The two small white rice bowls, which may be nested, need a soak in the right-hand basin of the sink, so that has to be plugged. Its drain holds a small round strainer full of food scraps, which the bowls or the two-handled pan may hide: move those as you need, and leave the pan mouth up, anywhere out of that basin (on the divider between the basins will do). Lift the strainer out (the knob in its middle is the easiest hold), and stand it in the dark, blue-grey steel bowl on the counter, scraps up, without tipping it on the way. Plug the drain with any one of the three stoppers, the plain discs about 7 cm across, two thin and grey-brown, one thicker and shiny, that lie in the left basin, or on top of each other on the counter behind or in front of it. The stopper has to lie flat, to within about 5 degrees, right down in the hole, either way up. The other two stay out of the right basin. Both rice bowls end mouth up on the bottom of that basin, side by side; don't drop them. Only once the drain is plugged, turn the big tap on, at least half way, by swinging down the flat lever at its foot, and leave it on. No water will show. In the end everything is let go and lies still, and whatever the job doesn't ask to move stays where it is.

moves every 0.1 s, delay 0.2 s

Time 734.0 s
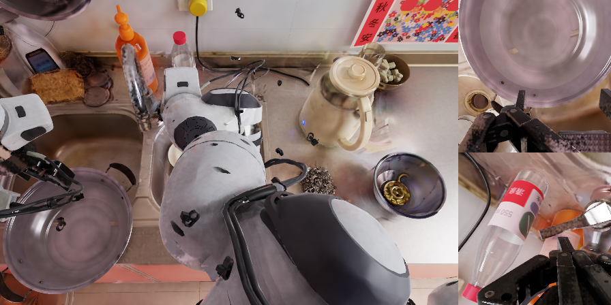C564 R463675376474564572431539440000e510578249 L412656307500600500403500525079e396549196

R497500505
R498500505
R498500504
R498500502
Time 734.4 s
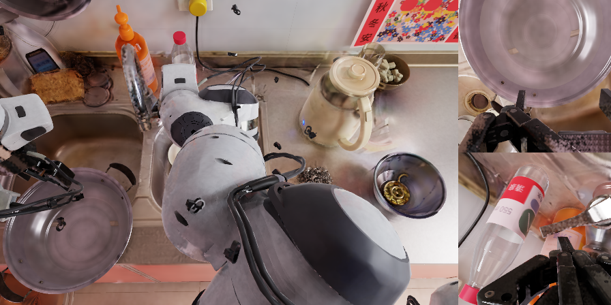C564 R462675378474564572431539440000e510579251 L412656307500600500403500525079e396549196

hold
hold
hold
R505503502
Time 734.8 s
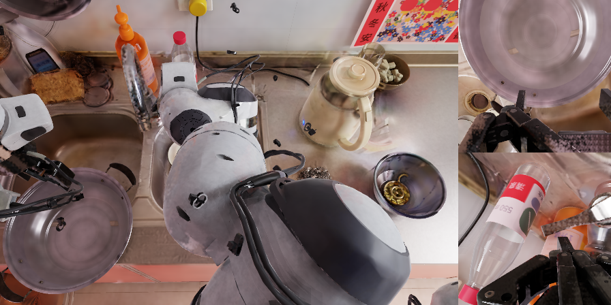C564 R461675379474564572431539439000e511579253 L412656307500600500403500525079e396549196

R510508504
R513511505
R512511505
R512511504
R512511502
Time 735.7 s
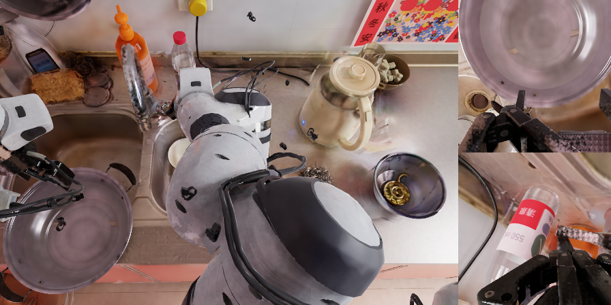C564 R469682381474565571431539439000e509584255 L412656307500600500403500525079e396549196

R505506498
R504505498
R504505498e500500500
R504505498e500500501
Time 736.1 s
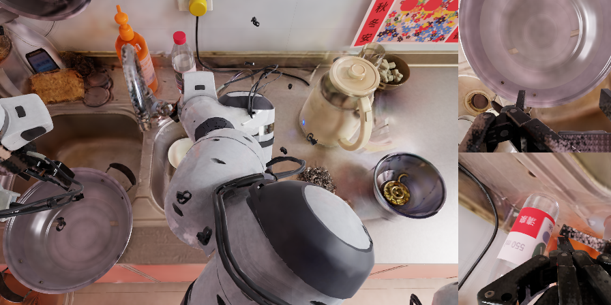C564 R471685380474565571431539439000e508586255 L412656307500600500403500525079e396549196

R503504498
R501501499
hold
hold
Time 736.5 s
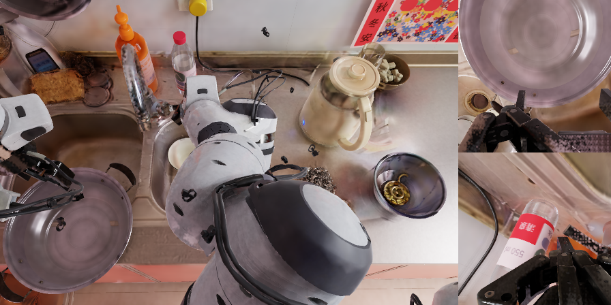C564 R472686379474565572430539439000e508586254 L412656307500600500403500525079e396549196

hold
R495495490
R489491479
R494490467
R504492464
R511494466
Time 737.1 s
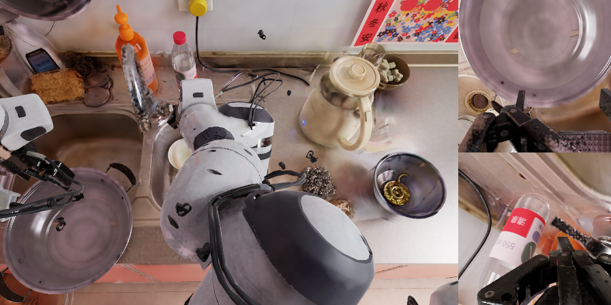C564 R469684374473565571431539439000e507584250 L412656307500600500403500525079e396549196

R511494468
R510494467499500500500e508479477
R510494466498500499500e512475480
R512495469495501498540
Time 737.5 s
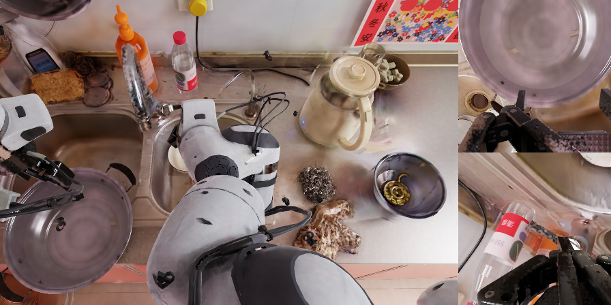C564 R472682360473565571431539439000e506580237 L412656307500600500403500525079e396549196

R512496475493501497540
R510496480493500497540
R509496484495500498540
R507498487496500498533
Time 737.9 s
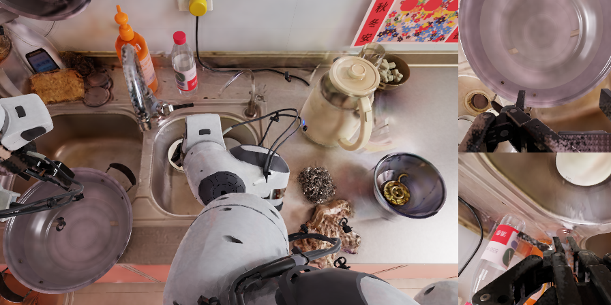C564 R476681347476571566431536437015e513569232 L412656307500600500403500525079e396549196

R504500490498500499524
R503498494498500499516
R505499494497500499508
R504499493497500499500
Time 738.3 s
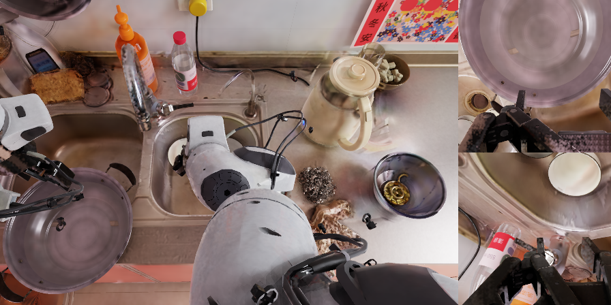C564 R478680343477575563432534435048e519562232 L412656307500600500403500525079e396549196

R504498493497500499500
R504500494497500499500
R504500493497500499500
R502499496
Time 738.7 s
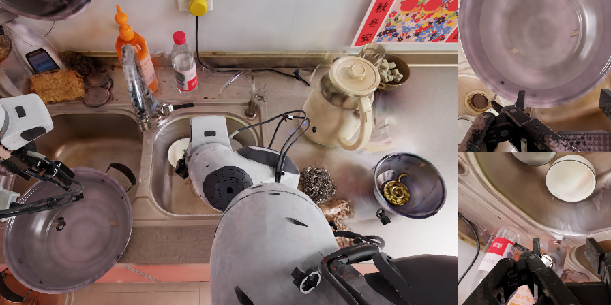C564 R480680340478577560433532433052e522559233 L412656307500600500403500525079e396549196

hold
hold
hold
hold
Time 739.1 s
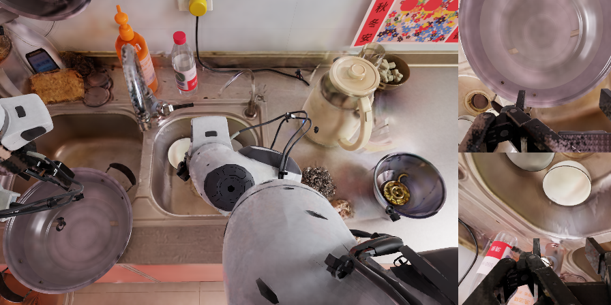C564 R481679338478579558433531433052e525557233 L412656307500600500403500525079e396549196

hold
hold
hold
hold
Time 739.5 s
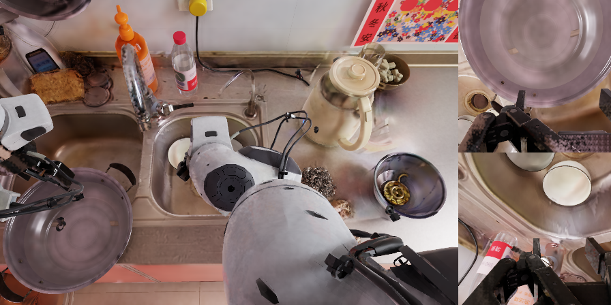C564 R481679338478579558433531433052e525557233 L412656307500600500403500525079e396549196

hold
hold
hold
hold
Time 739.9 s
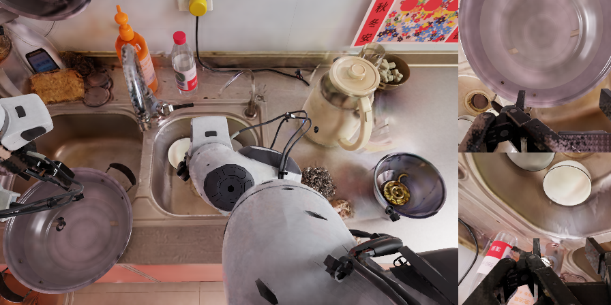C564 R481679339479579558433531433052e525557233 L412656307500600500403500525079e396549196

hold
hold
hold
hold
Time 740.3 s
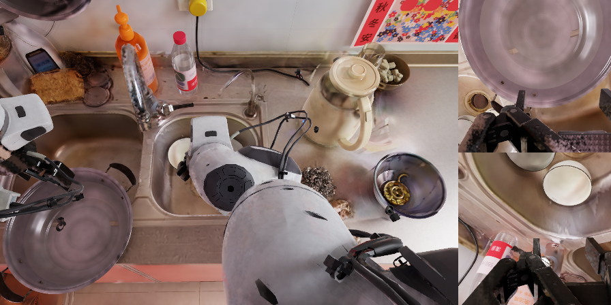C564 R481679339479579558433531433052e525557233 L412656307500600500403500525079e396549196

done
